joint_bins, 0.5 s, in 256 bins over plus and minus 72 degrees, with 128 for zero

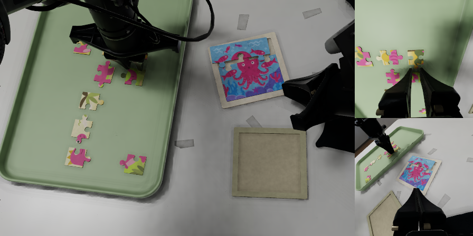R joints 20 121 -37 -50 -45 37, 311 -55 34, 34 74 -58, 69 -62 -38, 0. L joints -17 124 -76 1 47 -12, 366 187 18, -2 1 -100, -11 -99 -1, 15. Camera 1 0 709, 36 15 -92, 6 -99 -14

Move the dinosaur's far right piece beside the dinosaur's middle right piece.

128 128 128 128 128 128 0 132 118 140 127 127 61 38
